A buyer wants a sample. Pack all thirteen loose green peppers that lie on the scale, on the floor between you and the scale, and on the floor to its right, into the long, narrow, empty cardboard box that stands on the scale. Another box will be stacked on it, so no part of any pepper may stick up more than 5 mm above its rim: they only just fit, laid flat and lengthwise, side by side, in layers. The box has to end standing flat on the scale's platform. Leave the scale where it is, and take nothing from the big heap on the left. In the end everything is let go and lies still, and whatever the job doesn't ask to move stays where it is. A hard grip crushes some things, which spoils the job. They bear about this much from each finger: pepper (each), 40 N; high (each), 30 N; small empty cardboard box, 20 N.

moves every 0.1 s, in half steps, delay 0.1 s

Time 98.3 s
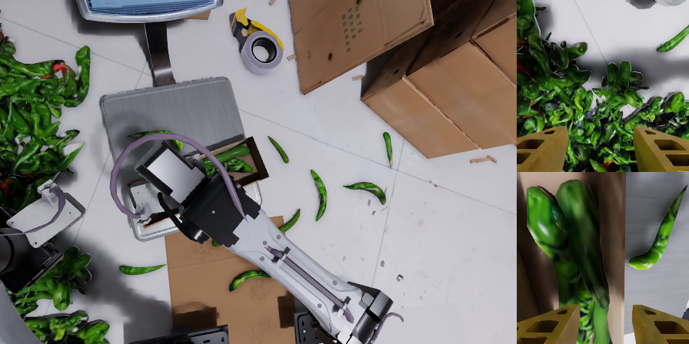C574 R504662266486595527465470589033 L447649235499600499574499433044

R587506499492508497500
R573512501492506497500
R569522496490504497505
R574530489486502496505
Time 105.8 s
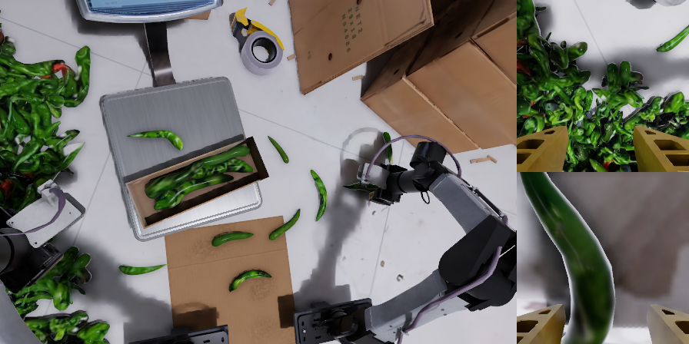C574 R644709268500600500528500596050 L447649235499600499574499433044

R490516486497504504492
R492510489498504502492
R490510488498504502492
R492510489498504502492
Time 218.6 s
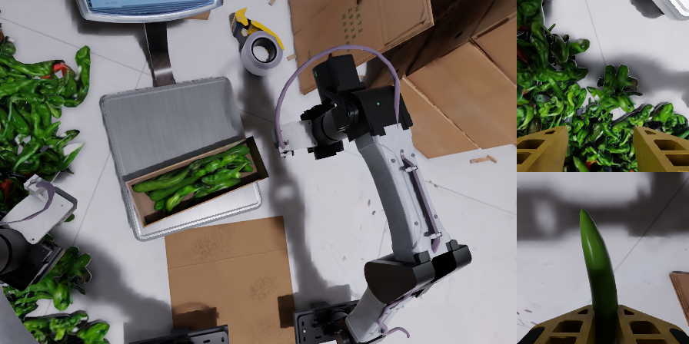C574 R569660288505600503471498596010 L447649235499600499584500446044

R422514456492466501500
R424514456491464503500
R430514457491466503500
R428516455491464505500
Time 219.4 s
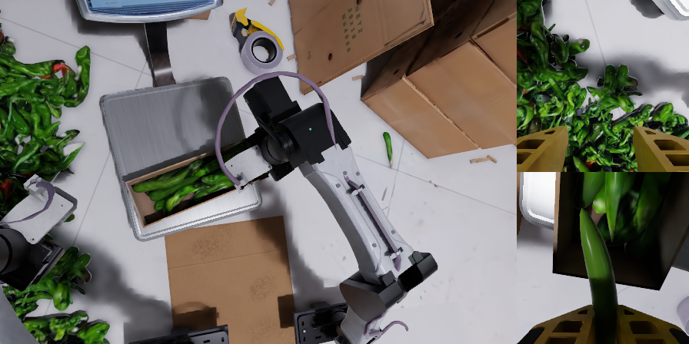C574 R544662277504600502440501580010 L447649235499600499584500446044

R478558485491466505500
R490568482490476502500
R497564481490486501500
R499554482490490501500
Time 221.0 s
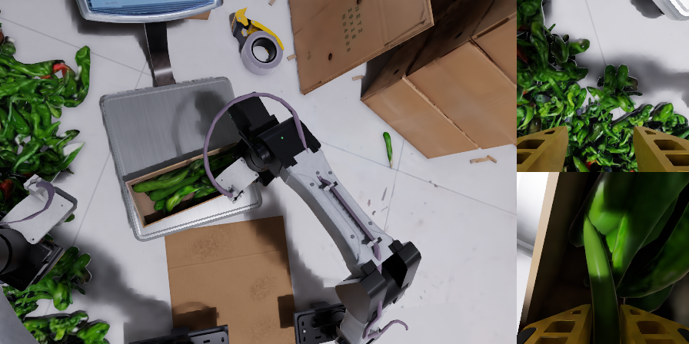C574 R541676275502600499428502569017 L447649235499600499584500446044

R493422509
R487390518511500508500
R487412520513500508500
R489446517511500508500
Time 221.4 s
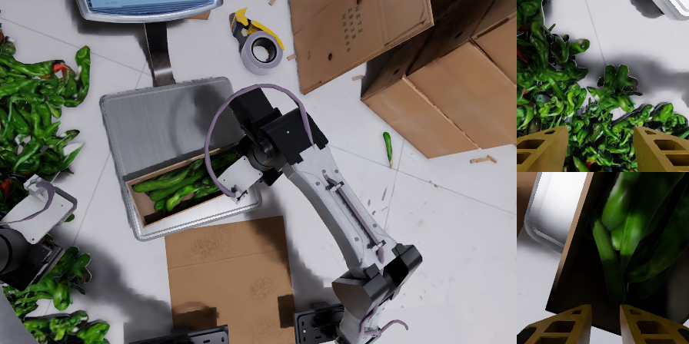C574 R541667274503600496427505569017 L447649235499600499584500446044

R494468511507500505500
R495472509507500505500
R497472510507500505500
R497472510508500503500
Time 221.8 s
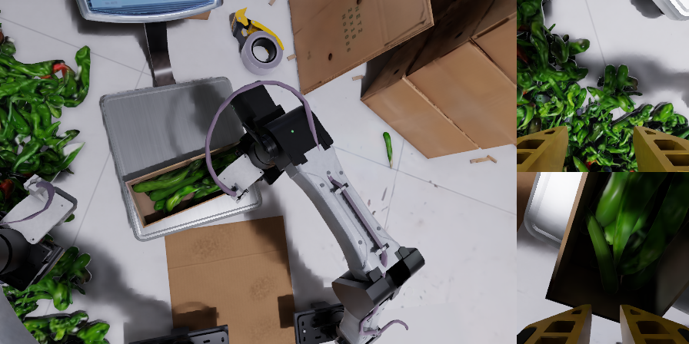C574 R540665275502600497427503569017 L447649235499600499584500446044

R497476508508500503500
R499480506506500503500
R499486504
R499486504
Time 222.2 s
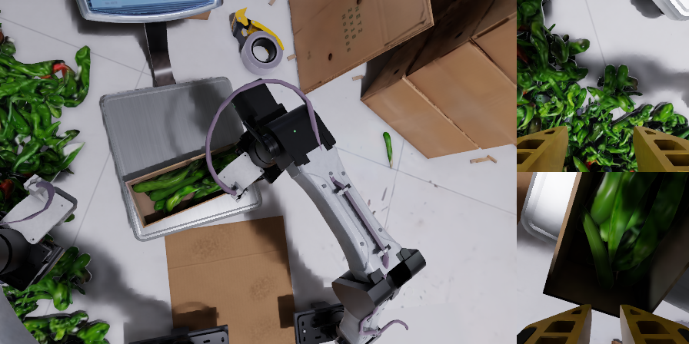C574 R540664275501600499427501569017 L447649235499600499584500446044

R502488502
R502492500
R502492500
R502492500
R502492500
R502492500
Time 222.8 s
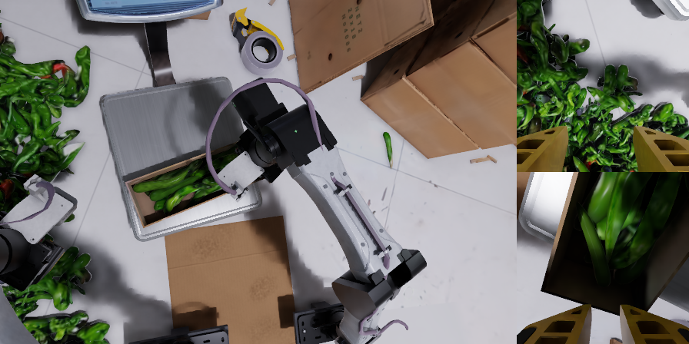C574 R539663276500600500427500569017 L447649235499600499584500446044

R502496500
hold
hold
hold
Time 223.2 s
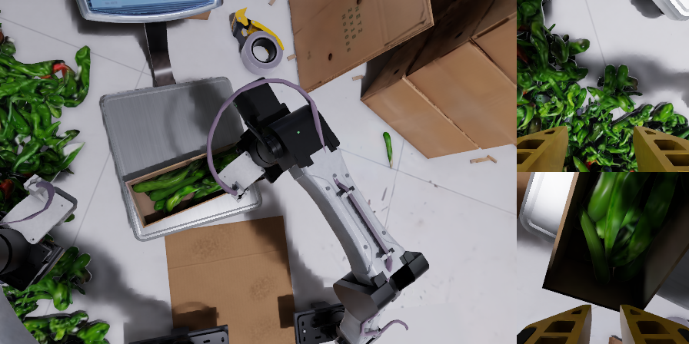C574 R539662276500600500427499569017 L447649235499600499584500446044

hold
R531510498504516499500
R559518497508530499500
R584524490510544498506
R600528493509552495505
R604534493509556495506
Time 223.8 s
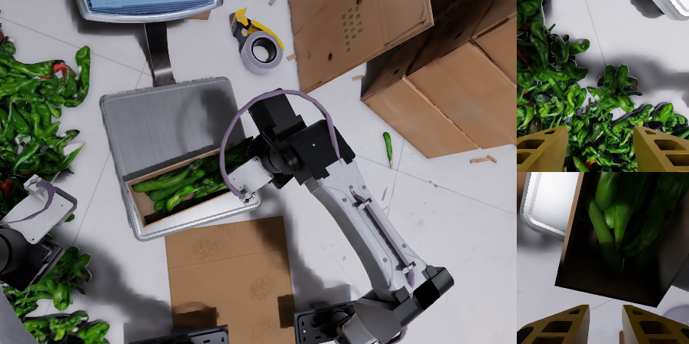C574 R546663275498600507435493576021 L447649235499600499584500446044

R600540491509556497500
R599540488508556499500
R601538487508556501500
R599538488508556501505
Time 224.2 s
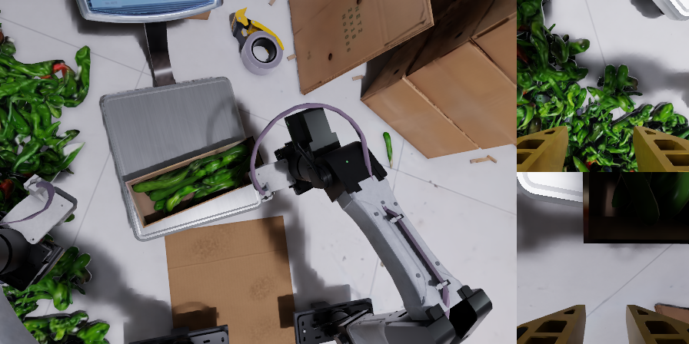C574 R561667275499599516457486589025 L447649235499600499584500446044

R599540486508556503505
R597540488507556505506
R597542488507554505500
R595540490509554507500
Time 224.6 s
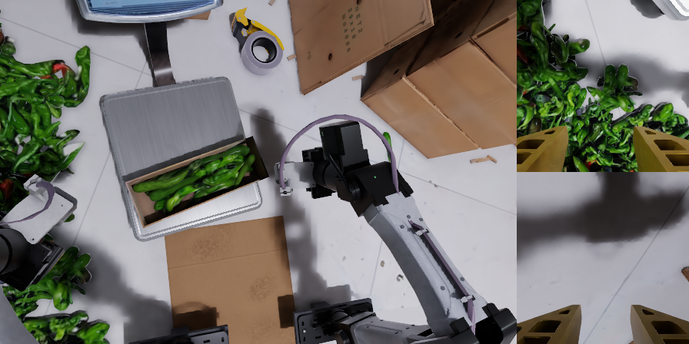C574 R575670274500597524482477596031 L447649235499600499584500446044

R595542490509554509500
R595542490506552511505
R592542492506552511505
R590542493508550513505
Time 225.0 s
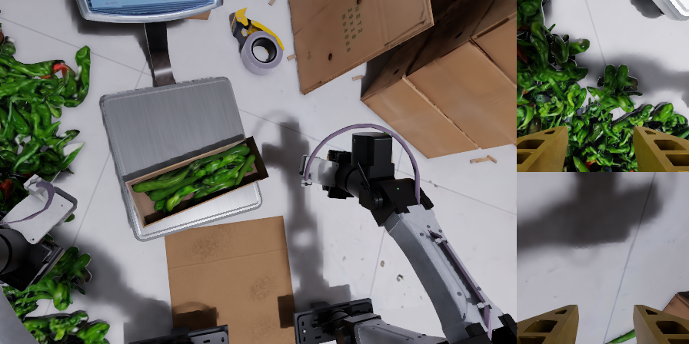C574 R591674276503595532508467594035 L447649235499600499584500446044

R586542493508550515500
R584544492507550519505
R580544496509548522500
R577544497508546526500
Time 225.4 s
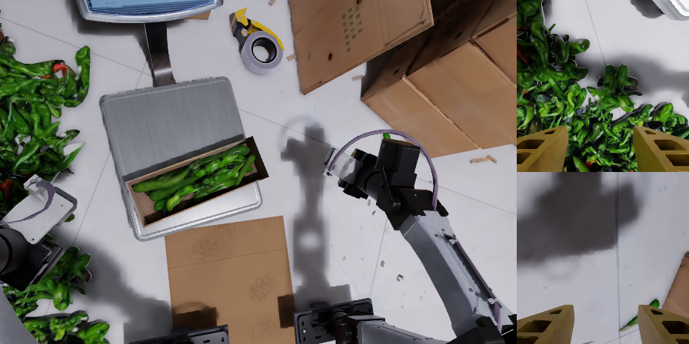C574 R606677278507591540533460585041 L447649235499600499584500446044

R575548497508546527500
R573554499508546529500
R571564498505544531500
R569574498503542533500
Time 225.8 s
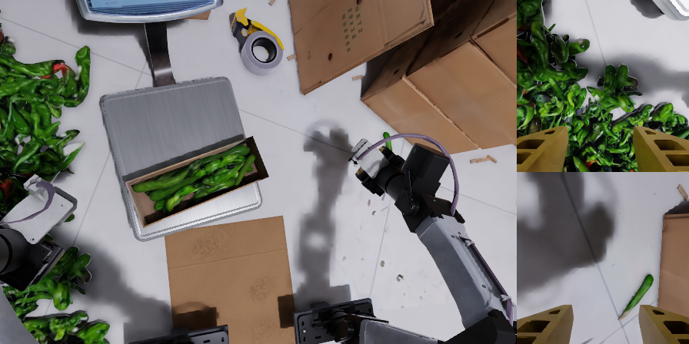C574 R621677282510586551555453569041 L447649235499600499584500446044

R567576498503542535500
R564574502505542537500
R566568506507542537500
R567562512510542540500
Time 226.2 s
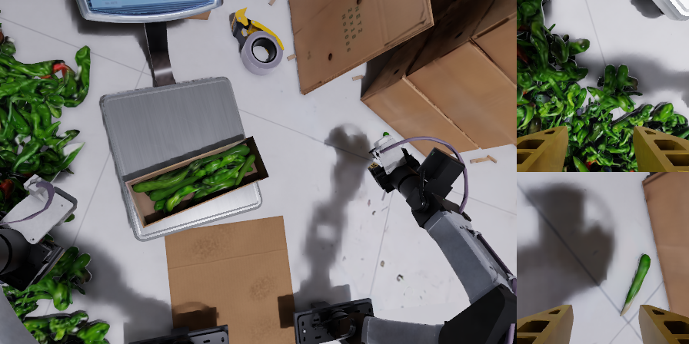C574 R634683284511583555574456551041 L447649235499600499584500446044

R572552521514542539500
R569542526517538537500
R559540525513534534500
R545538521511528532500
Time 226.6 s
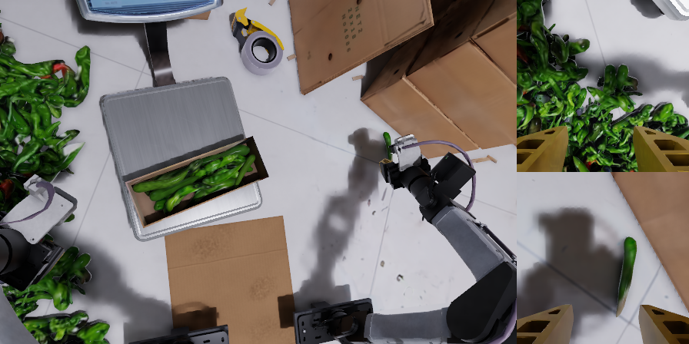C574 R647687286512580559588464531041 L447649235499600499584500446044

R526534514506520525500
R523534511505516523500
R523534511505514521500
R527534510505514519500
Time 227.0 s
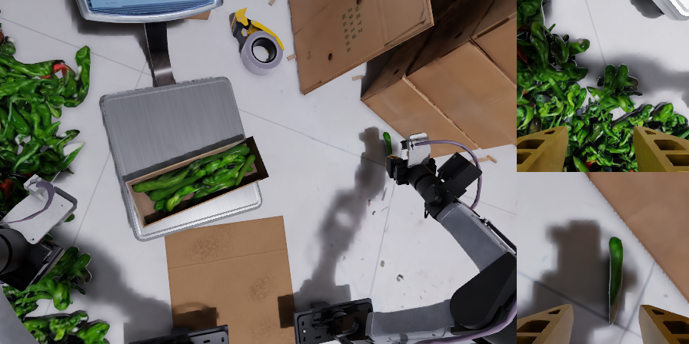C574 R652689289511578562593470521041 L447649235499600499584500446044

R523536506503514519500
R519534507504512517500
R519534507504512517500
R519534507504512517500
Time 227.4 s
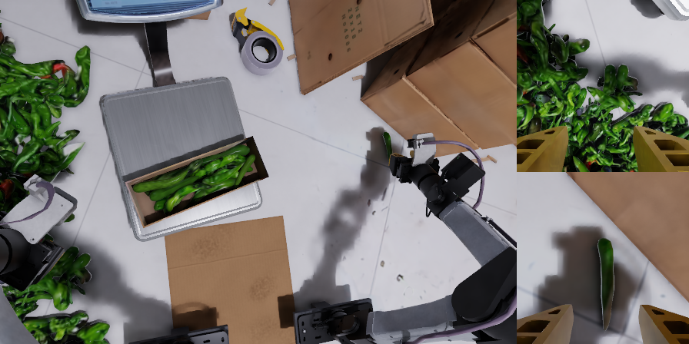C574 R655690290511576564595474515041 L447649235499600499584500446044

R521534505504512517500
R516532504502510514500
R508532501500506512500
R504532503501504510500
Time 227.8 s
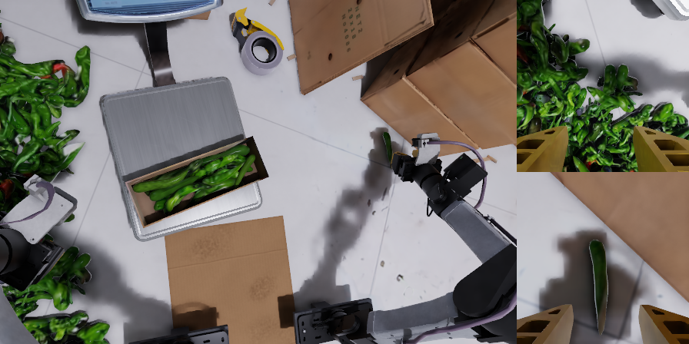C574 R658690291511575565597477511041 L447649235500600499584500446044

R504532501499504510500
R504532501499504510500
R504532499499504510500
R503528496499504508500
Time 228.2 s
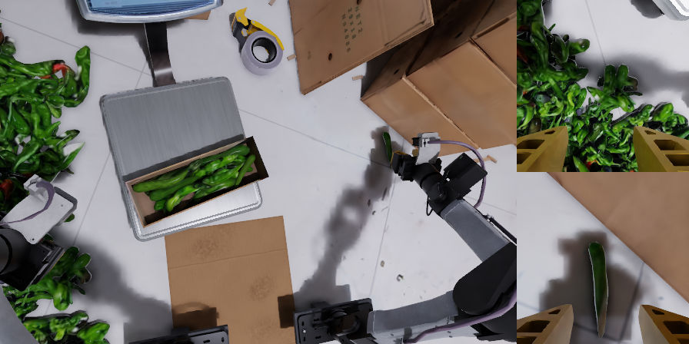C574 R658691291510575565597478510041 L447649235500600499584500446044

R502514498
R500504502
hold
hold
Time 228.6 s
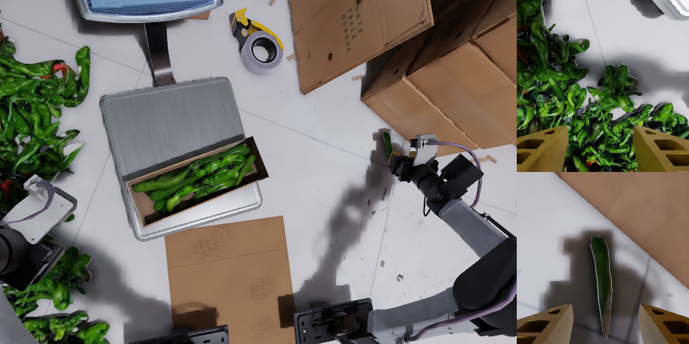C574 R658694291509576565598481509041 L447649235500600499584500446044

R507526509500496500500
R513550518498492500500
R513574520498494500500
R510580516498494498500
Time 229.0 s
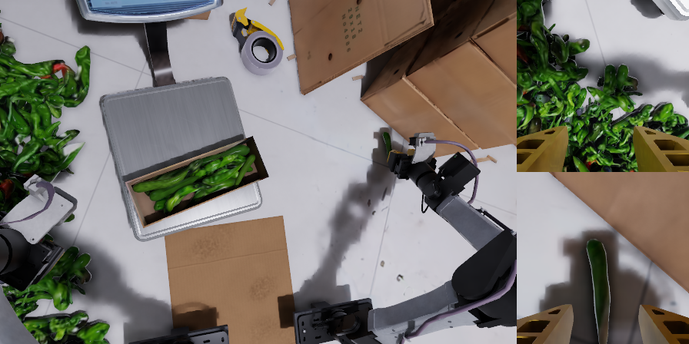C574 R660699293508575565598482509041 L447649235500600499584500446044

R506564513
R504548511
R505526509499496496495
R503516509499496496495
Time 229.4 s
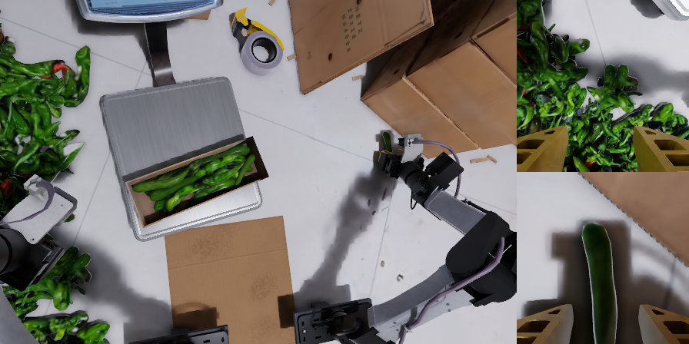C574 R661710295507576565598483510041 L447649235499600499584500446044

R501508506501496496492
R500506502499496496492
R496506497498496498492
R496504497498496498492
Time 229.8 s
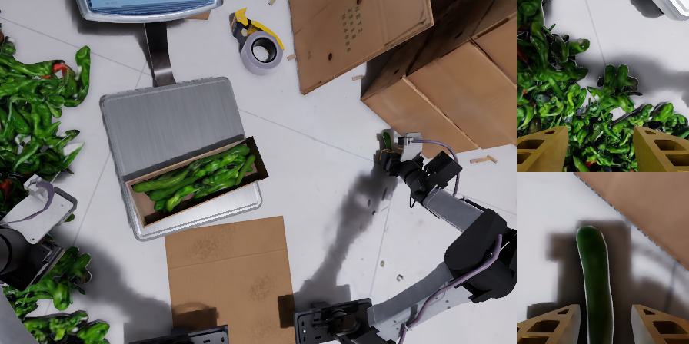C574 R662711296507575565598482510030 L447649235499600499584500446044

R496504497498496498492
R496504497498496498492
R498504498498498498492
R498504498498498498492
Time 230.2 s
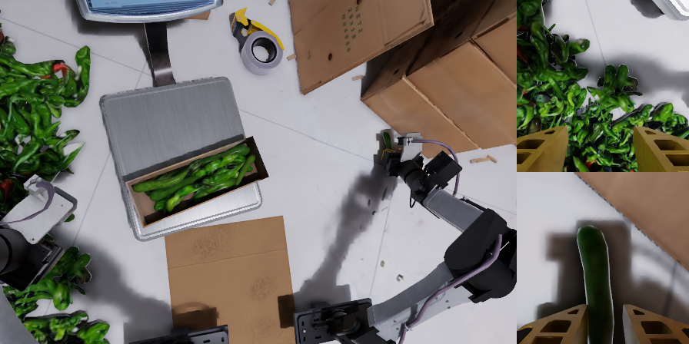C574 R662711296507575565598482510019 L447649235500600499584500446044

R498504498498498500492
R498504498498500500494
hold
hold
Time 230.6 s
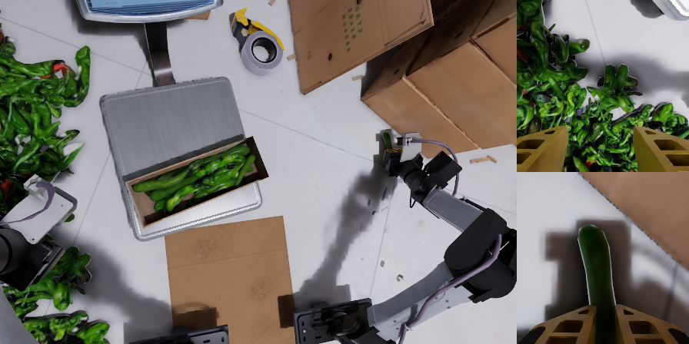C574 R662711296507576565598481511009 L447649235500600499584500446044

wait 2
R494466489
R489430478
R484384469
R485346467505500495500
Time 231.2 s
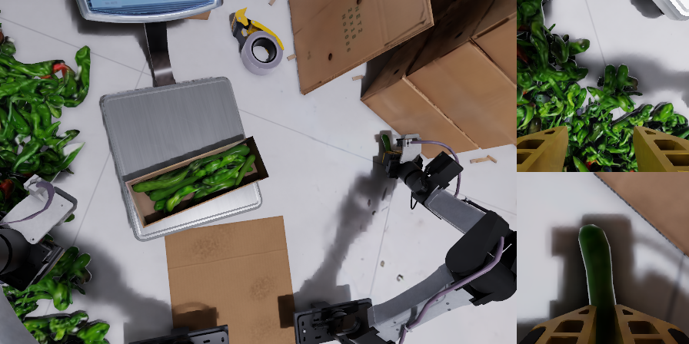C574 R660709293505578562598484512009 L447649235500600499584500446044

R490324474511500492500
R490324472511500492500
R470364471502488486500
R451400475495476479500
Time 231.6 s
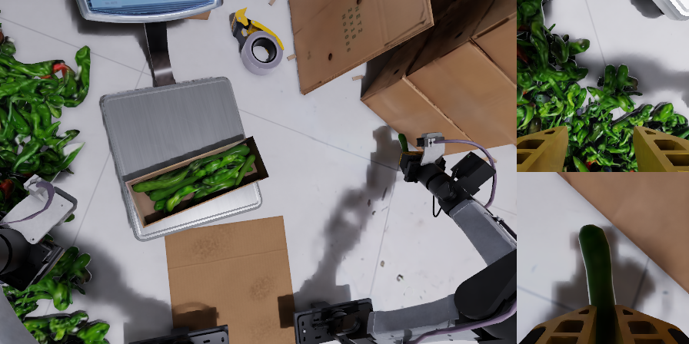C574 R657685289505578562598483513009 L447649235500600499584500446044

R438424479490466474500
R428430483488460470500
R427422489491456468500
R434412492495456465500
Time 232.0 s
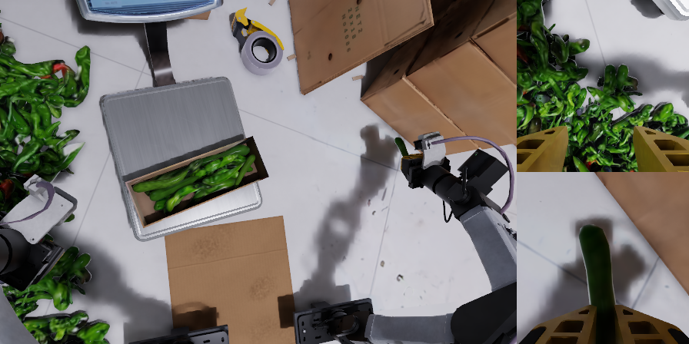C574 R647677284501584555593479530009 L447649235500600499584500446044

R440406495497456465500
R443398502499454465500
R466412509506468473500
R490432515511482479500
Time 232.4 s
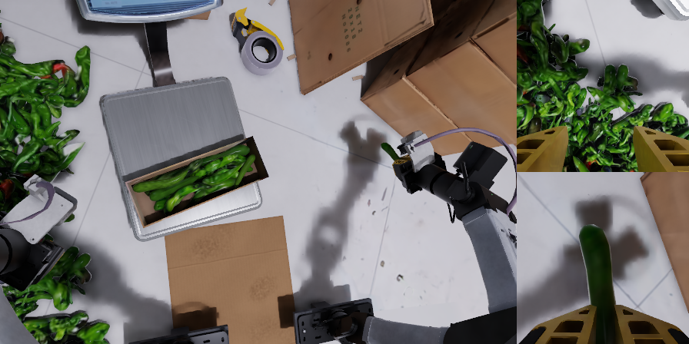C574 R636669281497588547581474553009 L447649235500600499584500446044

R503454509510492485500
R501462504508496489500
R501462506509498491500
R499462506509498493500
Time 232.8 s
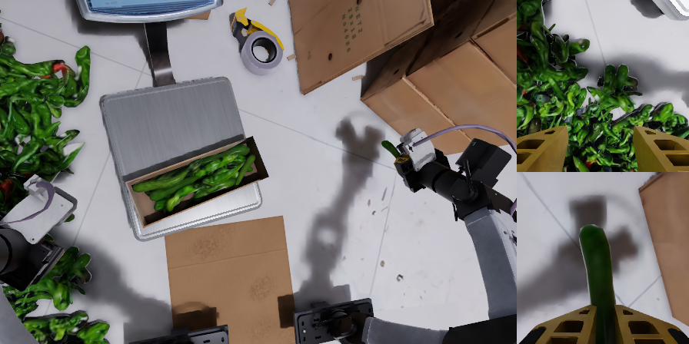C574 R635666282499588548577470557009 L447649235500600499584500446044

R499464506509498493500
R499474506507498495500
R499486504
hold
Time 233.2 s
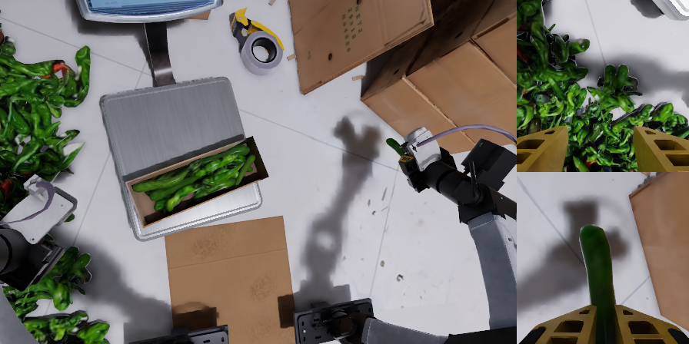C574 R635662283501586551575466556009 L447649235500600499584500446044

hold
hold
R470498496494494499500
R439494489488486498500
R427490487486482498500
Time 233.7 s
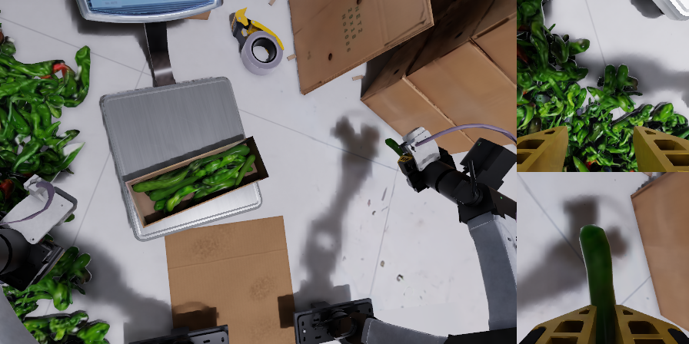C574 R632662282500587549574467559009 L447649235500600499584500446044

R427484489486480496500
R429484487486480496500
R433488486486482496500
R431490486486482498500
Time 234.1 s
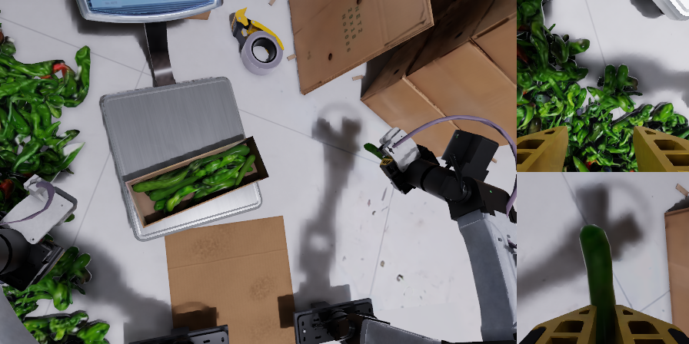C574 R618660280495592540565473571009 L447649235500600499584500446044

R429490485486480498500
R433490488488482498500
R431492488488480500500
R427494485486480500500
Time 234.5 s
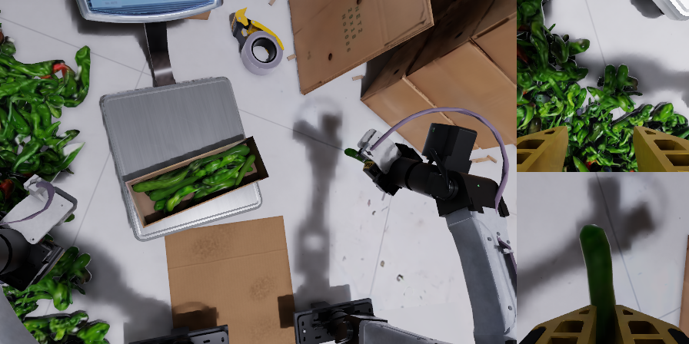C574 R605658277491595531556478580009 L447649235500600499584500446044

R431498488486482500500
R427504487484480502500
R425510487481480503500
R429518487479482503500
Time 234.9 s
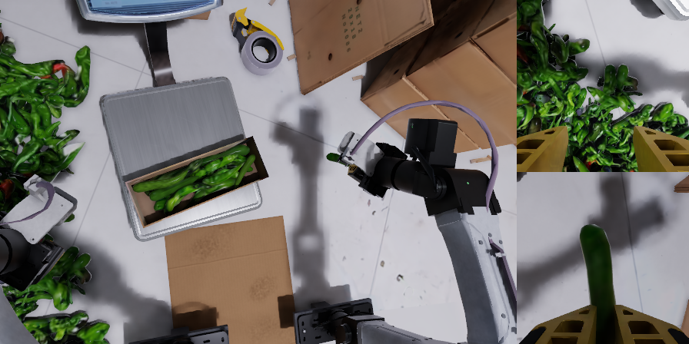C574 R593653274488596525544483588009 L447649235500600499584500446044

R425524487479482505500
R421524484477482507500
R423524487479482507500
R417524486478482509500
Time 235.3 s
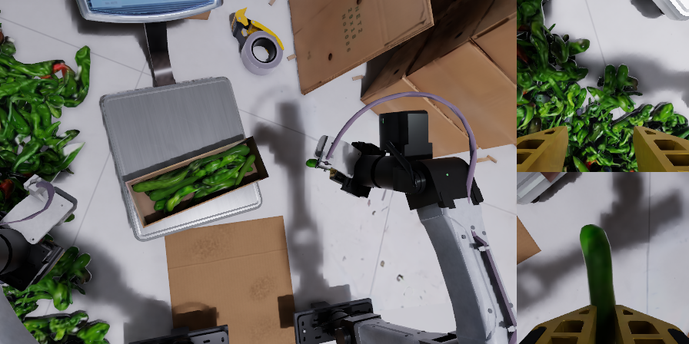C574 R580652272485598516532489594009 L447649235500600499584500446044

R416526483476482511500
R418526484476482511500
R416528483476482511495
R412530481476480513495
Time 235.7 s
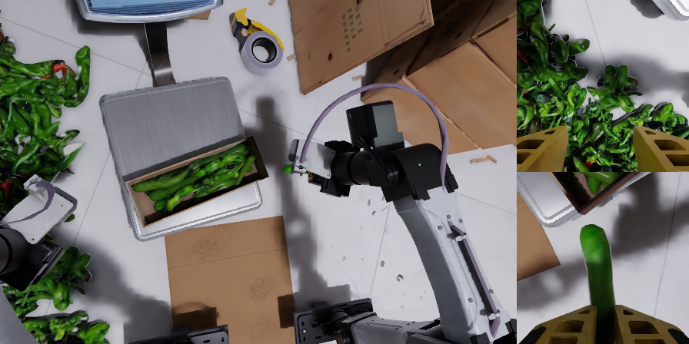C574 R567652270481598507520497598008 L447649235500600499584500446044

R416530481478482513495
R414532481478480513500
R414534479476480513500
R416534479476480513509
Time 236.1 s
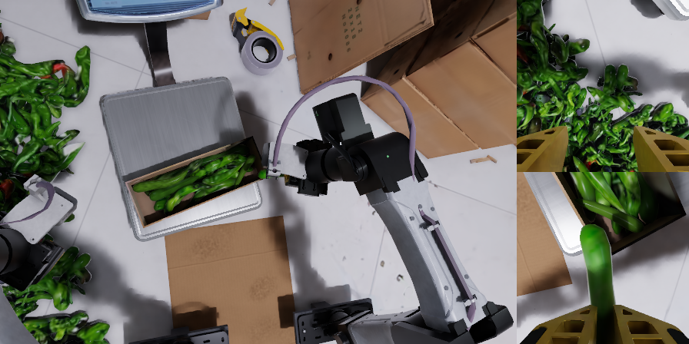C574 R554653268476597499508503600008 L447649235500600499584500446044

R414536477476478513500
R412536479476478515500
R416534479478478515500
R414536477478478515500
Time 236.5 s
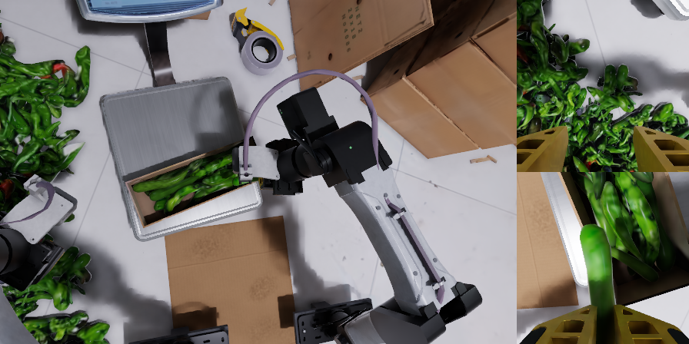C574 R540654266472595489495510599008 L447649235500600499584500446044

R413534475479476517500
R415534475479478517500
R413534475481478519500
R413532475483476522500
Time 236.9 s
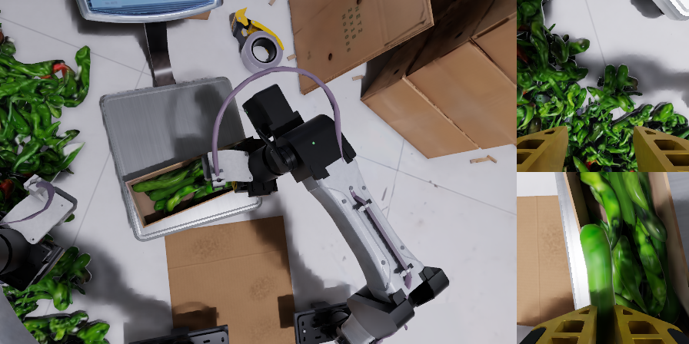C574 R527655264467592482482513598008 L447649235500600499584500446044

R417532475483478522500
R433550476478474523500
R447570478474470522500
R470584483474478512500
